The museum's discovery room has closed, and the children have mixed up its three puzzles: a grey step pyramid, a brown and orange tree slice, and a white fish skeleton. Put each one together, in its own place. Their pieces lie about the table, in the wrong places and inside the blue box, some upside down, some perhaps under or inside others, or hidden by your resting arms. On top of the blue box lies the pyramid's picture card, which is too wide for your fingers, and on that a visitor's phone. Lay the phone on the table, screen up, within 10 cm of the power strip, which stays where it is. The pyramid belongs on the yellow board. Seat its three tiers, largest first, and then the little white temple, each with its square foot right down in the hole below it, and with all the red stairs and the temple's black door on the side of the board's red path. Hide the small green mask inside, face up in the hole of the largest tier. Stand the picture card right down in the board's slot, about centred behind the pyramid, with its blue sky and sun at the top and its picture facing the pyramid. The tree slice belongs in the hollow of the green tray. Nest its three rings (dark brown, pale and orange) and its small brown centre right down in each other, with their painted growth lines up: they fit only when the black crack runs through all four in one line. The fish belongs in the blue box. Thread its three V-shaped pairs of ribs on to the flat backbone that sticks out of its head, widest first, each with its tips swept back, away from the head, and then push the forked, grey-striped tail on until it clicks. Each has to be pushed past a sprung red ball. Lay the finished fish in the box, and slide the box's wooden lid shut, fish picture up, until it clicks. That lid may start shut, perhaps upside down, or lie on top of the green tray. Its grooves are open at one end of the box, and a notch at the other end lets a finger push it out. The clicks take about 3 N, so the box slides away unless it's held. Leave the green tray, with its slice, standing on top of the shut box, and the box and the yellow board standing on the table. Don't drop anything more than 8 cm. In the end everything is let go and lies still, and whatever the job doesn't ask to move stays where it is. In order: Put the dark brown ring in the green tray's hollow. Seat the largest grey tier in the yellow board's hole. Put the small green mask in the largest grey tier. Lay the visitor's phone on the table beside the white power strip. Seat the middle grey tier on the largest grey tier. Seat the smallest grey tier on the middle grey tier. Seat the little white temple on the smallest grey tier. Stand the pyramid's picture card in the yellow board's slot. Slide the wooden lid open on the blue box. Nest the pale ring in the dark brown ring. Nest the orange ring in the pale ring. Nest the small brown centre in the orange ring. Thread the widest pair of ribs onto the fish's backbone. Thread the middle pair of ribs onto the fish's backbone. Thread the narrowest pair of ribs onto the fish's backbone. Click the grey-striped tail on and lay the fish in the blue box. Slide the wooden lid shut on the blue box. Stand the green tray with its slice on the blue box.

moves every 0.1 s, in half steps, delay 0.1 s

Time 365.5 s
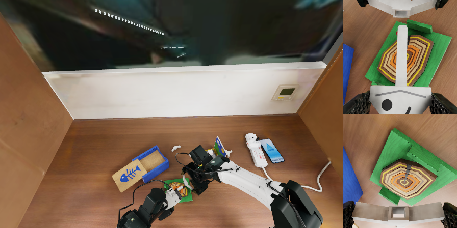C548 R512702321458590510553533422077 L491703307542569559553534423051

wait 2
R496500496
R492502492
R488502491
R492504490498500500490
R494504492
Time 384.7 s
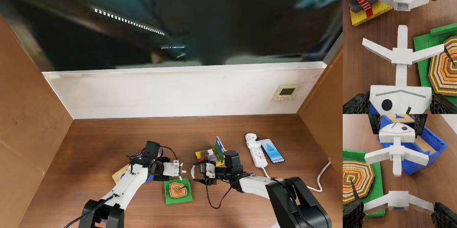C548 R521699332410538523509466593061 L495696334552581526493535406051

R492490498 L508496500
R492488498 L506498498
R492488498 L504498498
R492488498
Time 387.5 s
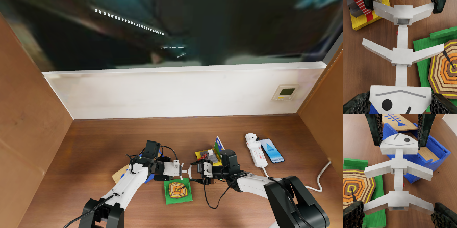C548 R517698332409536520507466594061 L496696333554580525492535407051

R500504502
hold
hold
hold
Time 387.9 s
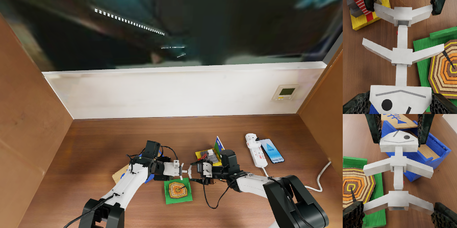C548 R517698332409537520508467594061 L496696333554580525492535407051

hold
R496498498
R492498498
R488498499
R488498499
R494500500
hold
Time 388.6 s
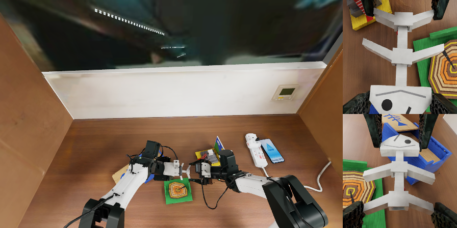C548 R515698332409537520507466594061 L496696333554580525492535407051

hold
hold
R494498500
R486498501
R482498499
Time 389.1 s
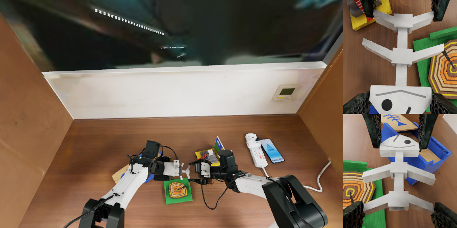C548 R515698332409537520508466594061 L496696333554580525492535407051

R480498499
R478494497
R476494497
R478494497
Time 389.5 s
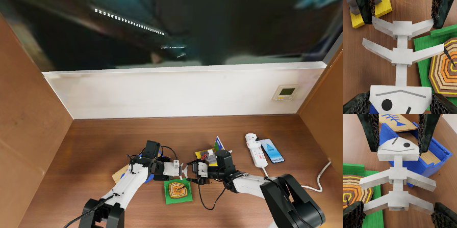C548 R512698333410538521508466594061 L495696334553581526492535407051

R478494497
R484494497
R484496499
R486498501
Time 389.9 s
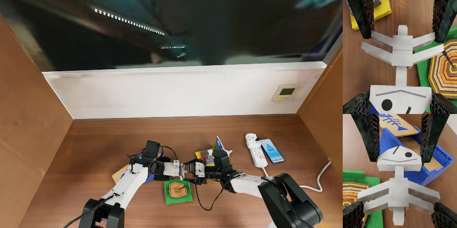C548 R509697332409537520507466594061 L496696333554580525492535407051

R488498501
R494500500
hold
hold
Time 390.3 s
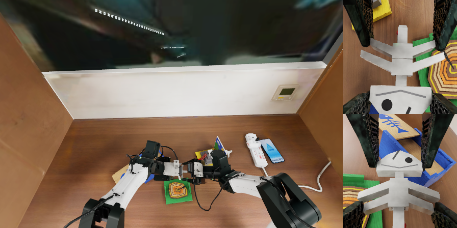C548 R507697332409537520507467594061 L496696333554580525492535407051

hold
R500500500500500500518
R500500500500500500518
R500500500500500500512
